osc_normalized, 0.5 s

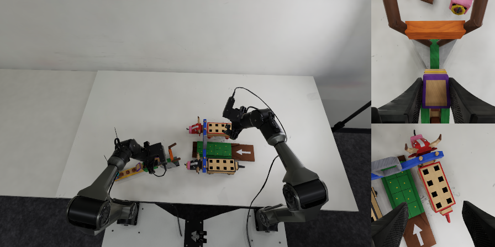R 352 -134 210, 34 31 -89, 91 -35 23, 70. L 213 183 98, 11 -38 -92, -96 -30 1, 31. Camera -81 34 996, 48 3 -88, 4 -100 -1

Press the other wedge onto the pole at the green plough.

[0.000, 0.000, 0.000, 0.000, 0.000, 0.000, -0.42, 0.005, 0.003, 0.012, -0.006, -0.001, 0.003, 1.00]
